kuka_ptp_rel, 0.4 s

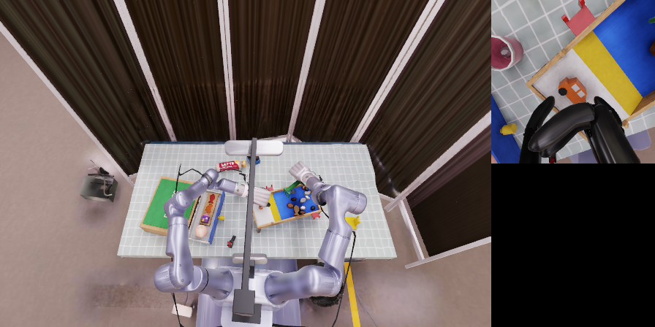R joints 89 -54 -21 -93 -42 22 -21, 490 -240 191, -24 -3 -97, 80 56 -21, 20, tips -27 95 105, -49 113 132, -43 80 79, -55 82 65, -70 76 55. L joints -80 -93 -15 -42 159 59 335, 402 -50 142, 1 0 -100, -40 -92 0, 51, tips 29 87 120, 51 125 140, 44 69 83, 55 73 67, 70 70 57. Camera -106 -2 1348, 51 3 -86, 4 -100 -1

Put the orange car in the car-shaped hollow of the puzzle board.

R: GRIP(0.0)
L: PTP_REL {A1 0.52, A2 -3.19, A3 0.19, A4 3.82, A5 0.24, A6 1.18, A7 0.91}
L: GRIP(58.5)
